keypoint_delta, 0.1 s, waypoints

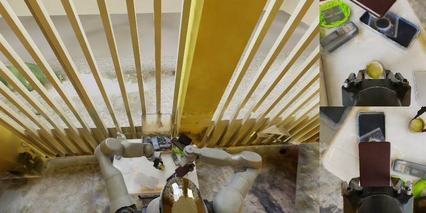R 183 1253 412, 1 100 3, -60 -2 80, 79. L -17 1318 436, 39 91 -12, -29 0 -96, 44. Camera 1333, -2 76 65, 100 3 0

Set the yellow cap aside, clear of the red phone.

R488513490477500530527502466 L500500500514500543489500458
